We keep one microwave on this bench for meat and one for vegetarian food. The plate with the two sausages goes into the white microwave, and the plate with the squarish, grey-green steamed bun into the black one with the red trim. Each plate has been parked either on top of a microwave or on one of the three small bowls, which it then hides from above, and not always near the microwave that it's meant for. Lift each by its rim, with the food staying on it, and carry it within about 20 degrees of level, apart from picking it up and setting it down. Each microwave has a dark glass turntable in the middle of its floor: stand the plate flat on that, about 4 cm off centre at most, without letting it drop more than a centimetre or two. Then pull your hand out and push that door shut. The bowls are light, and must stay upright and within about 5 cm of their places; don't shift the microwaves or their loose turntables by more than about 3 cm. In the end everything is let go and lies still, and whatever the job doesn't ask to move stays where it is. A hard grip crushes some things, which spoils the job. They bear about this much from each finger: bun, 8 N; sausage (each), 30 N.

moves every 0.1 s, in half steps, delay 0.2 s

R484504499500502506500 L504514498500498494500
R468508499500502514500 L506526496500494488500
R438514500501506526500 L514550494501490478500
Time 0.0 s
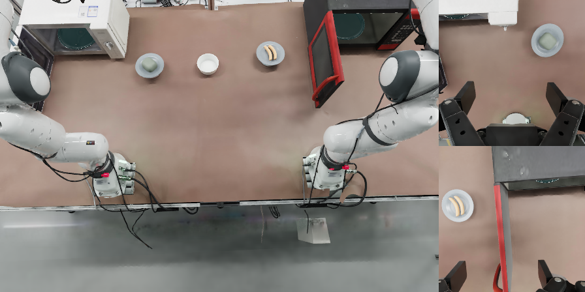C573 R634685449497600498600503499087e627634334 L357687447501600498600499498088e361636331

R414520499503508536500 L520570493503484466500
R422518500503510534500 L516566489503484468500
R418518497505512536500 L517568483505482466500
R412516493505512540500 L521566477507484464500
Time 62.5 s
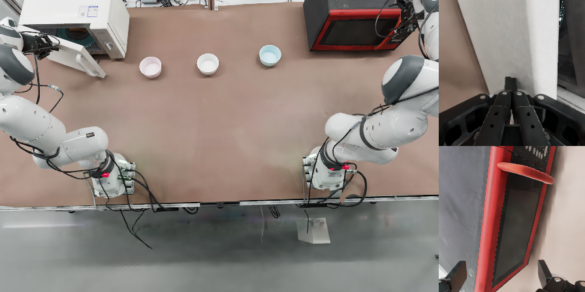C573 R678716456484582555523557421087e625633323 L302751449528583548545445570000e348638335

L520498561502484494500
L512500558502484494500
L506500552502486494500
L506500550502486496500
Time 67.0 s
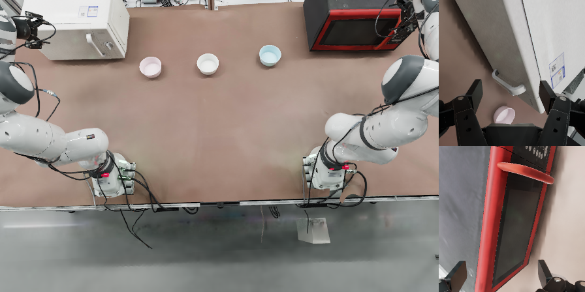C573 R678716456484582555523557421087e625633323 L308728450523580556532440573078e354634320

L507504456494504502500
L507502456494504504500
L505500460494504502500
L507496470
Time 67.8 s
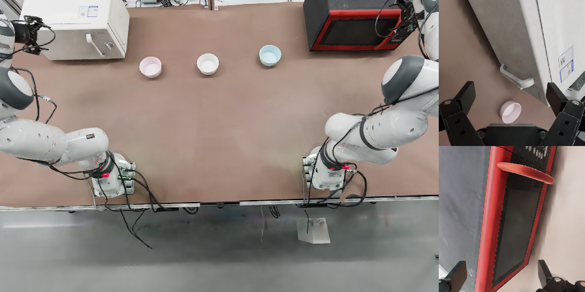C573 R678716456484582555523557421087e625633323 L309728443524582552533442575088e355634316

L498504508
L496504508
L496504508
L494504506
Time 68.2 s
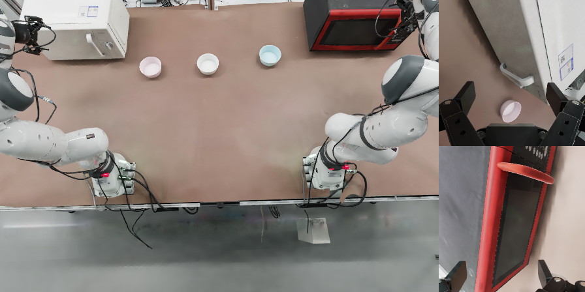C573 R678716456484582555523557421087e625633323 L309728443524582552533442575088e355634315

L494504506
L494504506
L494504506
L496504508
L496502508
L496500508
L496498506
L496498504
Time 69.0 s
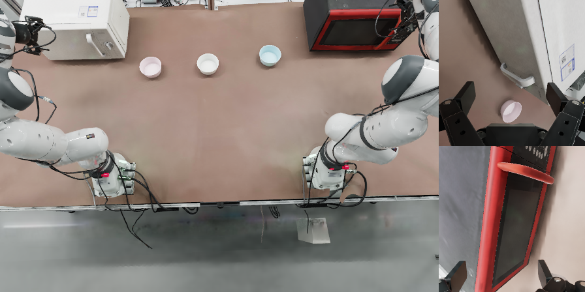C573 R678716456484582555523557421087e625633323 L309728443524582552533443575088e355634315

hold
hold
hold
hold
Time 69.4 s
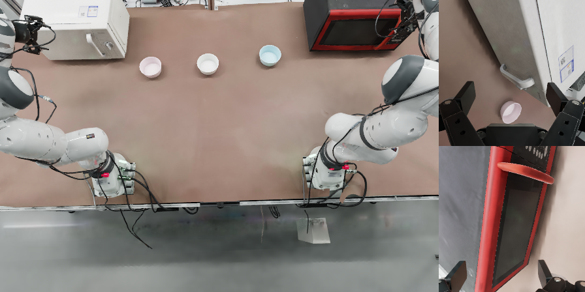C573 R678716456484582555523557421087e625633323 L309728444524582552533443575088e355634316

hold
hold
hold
hold
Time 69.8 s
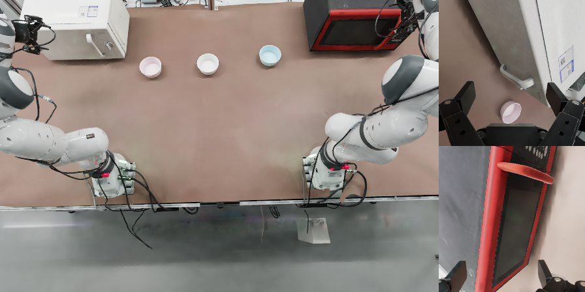C573 R678716456484582555523557421087e625633323 L308728444524582552533443575088e355634316

hold
hold
hold
hold
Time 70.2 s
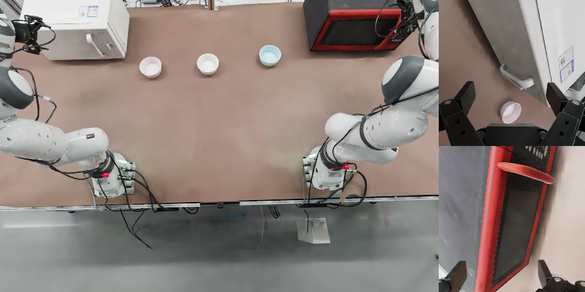C573 R678716456484582555523557421087e625633323 L308728444524582552533443575088e355634316

hold
hold
hold
hold
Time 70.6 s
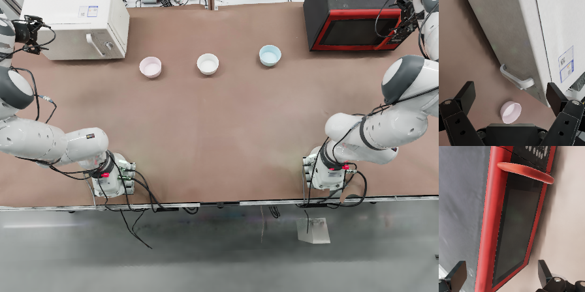C573 R678716456484582555523557421087e625633323 L308728444524582552533443575088e355634316

done
